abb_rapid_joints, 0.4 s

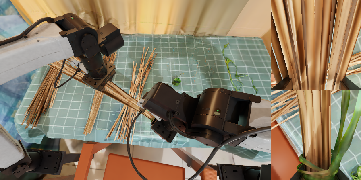R joints 66 97 78 -55 3 9, 158 -66 125, 16 23 -96, 83 -56 1, 29. L joints -42 116 105 -79 -1 -103, 287 144 128, 0 1 -100, 87 -49 0, 43. Camera 61 -6 564, 43 6 -90, 7 -100 -4
T_ROB_R: MoveAbsJ [66.1,97.2,77.6,-54.6,3.2,9.4], vmax, fine, tool0;
T_ROB_R: g_MoveTo 29.3;
T_ROB_L: MoveAbsJ [-42.4,115.7,104.6,-79.3,-0.9,-103.0], vmax, fine, tool0;
T_ROB_L: g_MoveTo 42.7;

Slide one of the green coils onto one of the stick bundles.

T_ROB_R: MoveAbsJ [65.0,107.4,90.3,-55.4,2.7,8.5], vmax, fine, tool0;
T_ROB_R: g_MoveTo 0.0;
T_ROB_L: MoveAbsJ [-42.4,115.6,104.4,-79.0,-0.1,-102.6], vmax, fine, tool0;
T_ROB_L: g_MoveTo 0.0;
